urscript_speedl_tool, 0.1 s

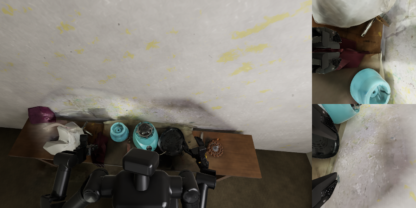R 281 1205 457, -27 26 93, 96 1 28, 82. L -461 1293 413, 4 84 54, 100 -2 -3, 9. Camera 1393, 2 85 53, 100 -2 0

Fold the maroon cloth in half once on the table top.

speedl(in_tool([0.000, 0.000, 0.000, 0.00, 0.00, 0.00]), a=5) # right
rq_move(0) # right
speedl(in_tool([-0.011, -0.023, 0.046, -0.05, 0.03, 0.07]), a=5) # left
rq_move(255) # left
